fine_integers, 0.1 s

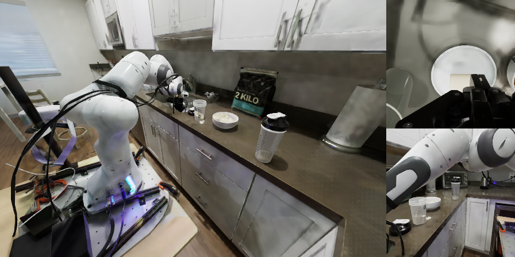R 634 472 106, 8 5 -100, -27 96 3, 3. Camera -26 -493 628, 56 65 -51, 76 -65 1
63413,47171,10603,-4176,30236,624,298

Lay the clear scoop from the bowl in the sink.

64205,47505,8860,-3898,30071,858,0
